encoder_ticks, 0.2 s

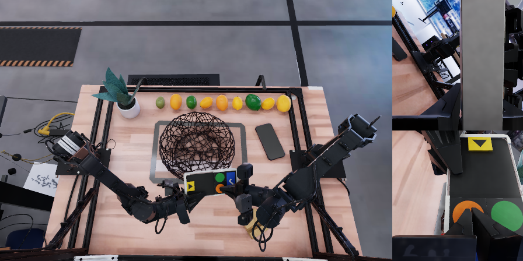R joints 40 91 75 -30 47 0, -163 -71 264, 26 83 -50, 84 5 54, 0. L joints -37 109 61 50 -58 -56, -176 -3 249, 35 -94 1, -52 -19 83, 13. Camera -308 14 1038, 41 1 -91, 1 -100 0
2506,3085,2897,1707,2587,2046,0,1624,3292,2738,2613,1388,1410,13

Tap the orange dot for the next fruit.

2522,3087,2926,1665,2598,2063,0,1624,3291,2735,2617,1394,1414,0
